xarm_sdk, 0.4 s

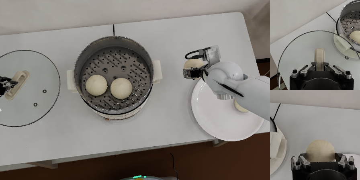R 593 -241 198, 46 6 -89, 15 -99 1, 76. L 551 398 308, 38 -26 -89, -56 -83 0, 18. Camera 188 18 1241, 31 -2 -95, -8 -100 0
right.set_servo_cartesian([592.7, -241.3, 198.0, 179.6, -27.4, 8.8])
right.set_gripper_position(713)
left.set_servo_cartesian([551.3, 397.6, 308.2, -179.9, -27.2, -34.3])
left.set_gripper_position(174)

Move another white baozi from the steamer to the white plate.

right.set_servo_cartesian([579.0, -296.4, 155.7, 179.7, -26.9, 5.0])
right.set_gripper_position(693)
left.set_servo_cartesian([551.2, 397.7, 308.2, -179.9, -27.3, -34.2])
left.set_gripper_position(0)
